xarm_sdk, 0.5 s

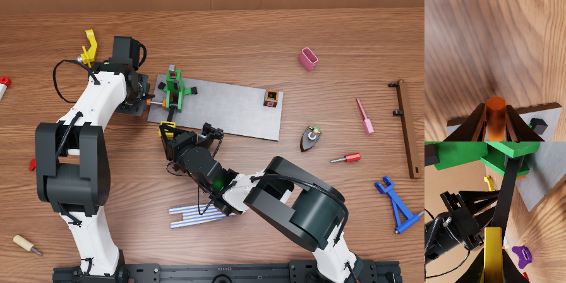R 344 139 83, 76 61 -22, -32 5 -95, 10. L 448 214 38, 25 0 -97, 96 -15 25, 15. Camera 27 32 912, 33 -1 -95, -2 -100 0
right.set_servo_cartesian([343.7, 138.9, 83.0, -103.2, 13.3, -54.2])
right.set_gripper_position(95)
left.set_servo_cartesian([448.3, 214.3, 38.2, 165.6, -1.9, 81.7])
left.set_gripper_position(140)

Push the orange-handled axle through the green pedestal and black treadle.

right.set_servo_cartesian([344.4, 140.9, 84.0, -103.4, 13.3, -54.3])
right.set_gripper_position(0)
left.set_servo_cartesian([444.3, 186.4, 34.0, 165.2, 1.9, 80.6])
left.set_gripper_position(0)
